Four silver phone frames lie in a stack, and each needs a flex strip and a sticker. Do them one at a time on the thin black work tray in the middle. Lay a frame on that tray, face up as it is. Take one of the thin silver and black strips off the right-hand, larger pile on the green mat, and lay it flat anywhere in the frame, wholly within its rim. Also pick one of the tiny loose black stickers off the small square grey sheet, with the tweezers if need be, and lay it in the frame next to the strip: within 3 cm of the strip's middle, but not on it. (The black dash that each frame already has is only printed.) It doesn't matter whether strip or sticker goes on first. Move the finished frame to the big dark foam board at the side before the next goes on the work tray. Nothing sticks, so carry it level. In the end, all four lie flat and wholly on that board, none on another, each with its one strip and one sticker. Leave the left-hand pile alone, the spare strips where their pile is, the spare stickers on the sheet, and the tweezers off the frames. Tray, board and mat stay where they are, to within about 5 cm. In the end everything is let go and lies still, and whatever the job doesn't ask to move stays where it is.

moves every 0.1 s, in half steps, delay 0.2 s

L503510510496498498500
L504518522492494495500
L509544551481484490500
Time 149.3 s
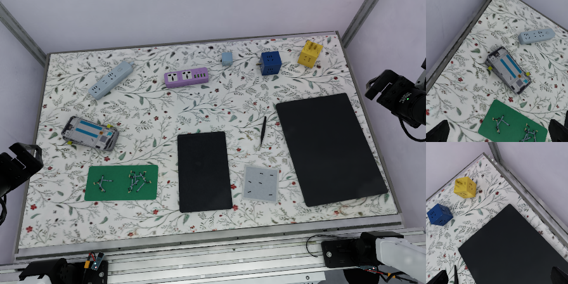C569 R602636334510574566585528456094 L391640294486573567583472548094

L511560575471474485500
L514576608458456476500
L512578628451442471500
L515582634445432467500
L516586624441426464500
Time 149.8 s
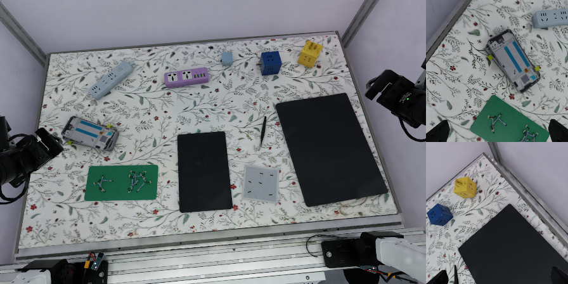C569 R602636334510574566585528456094 L395654306488588546576478561094

L519600598441430466500
L521614572441436466500
L518606526454454474500
L510588497470468481500
L502552480485480491500
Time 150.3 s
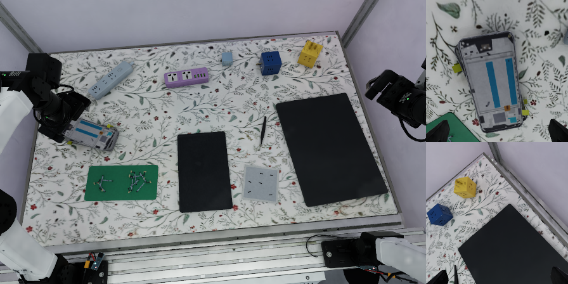C569 R602636334510574566585528456094 L399679334496600506543496590094

L496530484493486493500
L493518489496490496500
L491508493498490498500
L491504493496492498500
L491502493496492498500
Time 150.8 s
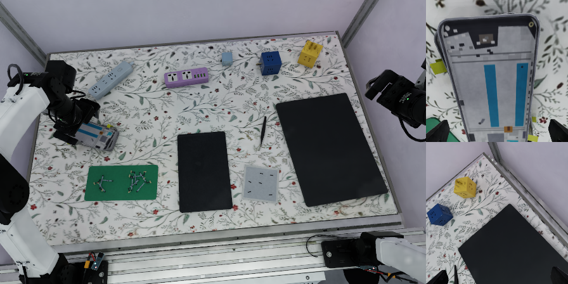C569 R602636334510574566585528456094 L400687333499600501538500592094

L491500491496492498500
L491500491496492498500
L491500491496494498500
L493500491
L499500492
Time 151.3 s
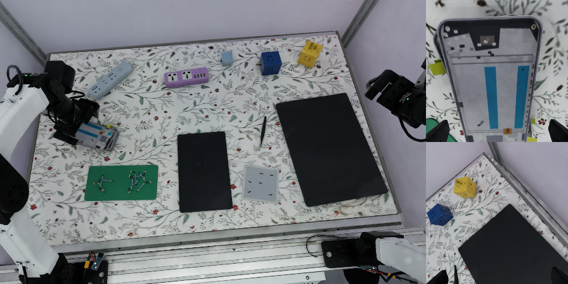C569 R602636334510574566585528456094 L399687333500600501535499594094

L501500492
L503500494
L502500496
hold
hold
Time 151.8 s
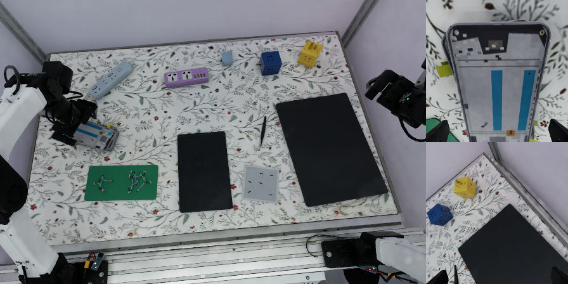C569 R602636334510574566585528456094 L399687332500600500534500594094

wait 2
L500506500
L500512500
L500516500
L500520504
L499518508
L499520510
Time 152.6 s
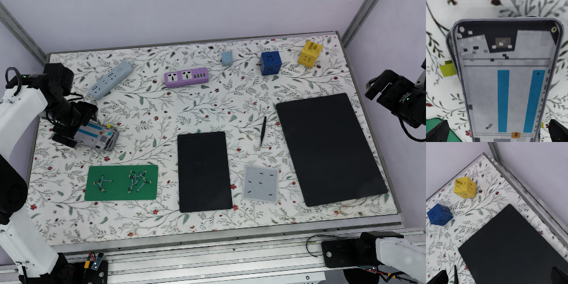C569 R602636334510574566585528456094 L399688330500600498534502594094

L499516510
L499514510
L499510510
L499510508
L499510506
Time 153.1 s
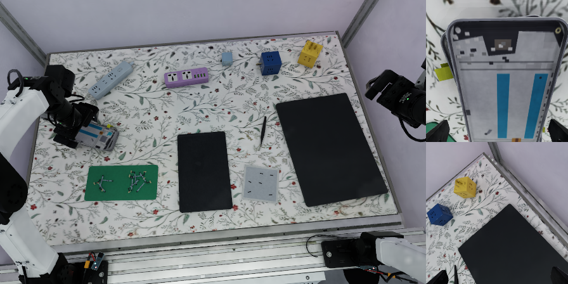C569 R602636334510574566585528456094 L399689331500600499534501594094

L499510506
L499510506
L500508504
L500504502
hold
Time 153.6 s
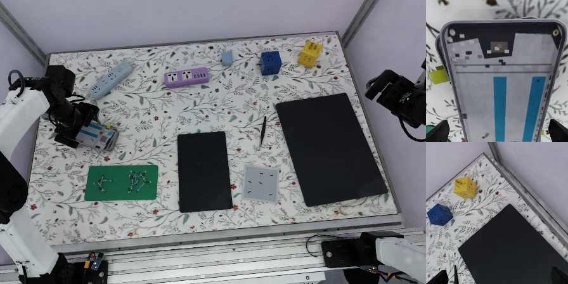C569 R602636334510574566585528456094 L399691331500600499534501594094

hold
hold
L500498500500500502474
L498498500500500502474
L498498500500500502483
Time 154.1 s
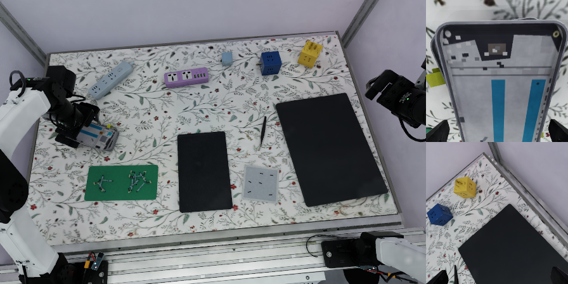C569 R602636334510574566585528456094 L399691332500600499534500594085

L498498500500500500493
L500488500500500502493
L502476498500500502493
L525466490
L550456485
L593456471500512500490
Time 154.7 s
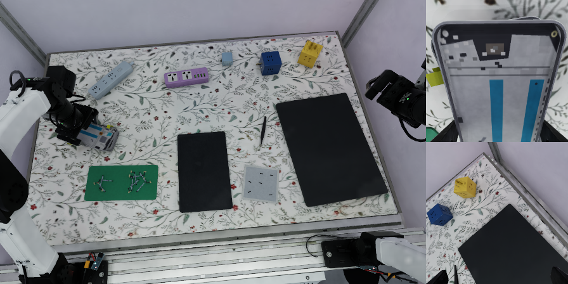C569 R602636334510574566585528456094 L399691331500600499534501594076

L631456458502526500490
L658460449502542498490
L664464443504550498490
L660468449506558497490
L656470448506564497490
